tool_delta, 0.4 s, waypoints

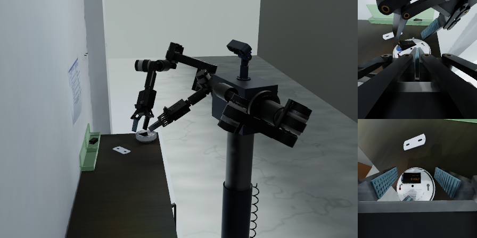R -191 738 1868, -18 76 -63, -67 37 64, 76. L -132 741 1897, -82 53 -20, -23 0 97, 0. Base. Head 0 40. Camera 793, 0 34 94, 100 0 0

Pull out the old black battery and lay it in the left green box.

R504494493510494469488 L498500500500498500500 B500500500
